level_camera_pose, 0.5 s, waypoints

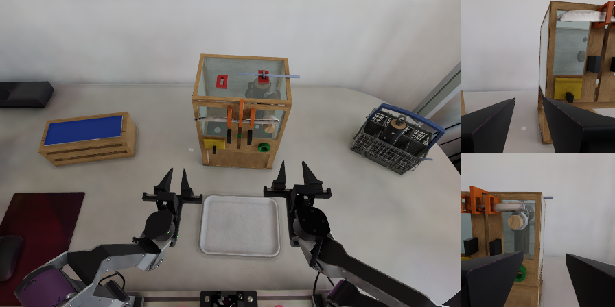R 174 581 320, 3 1 100, 100 -2 -3, 52. L -150 653 335, 4 -1 100, 100 -1 -4, 37. Camera 848, 1 85 52, 100 -1 0
R543645330503501600600498497052 L463663334504499600600499496037

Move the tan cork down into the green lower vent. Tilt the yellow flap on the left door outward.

R528638345506500600600500494052 L486673349505501600600500495036
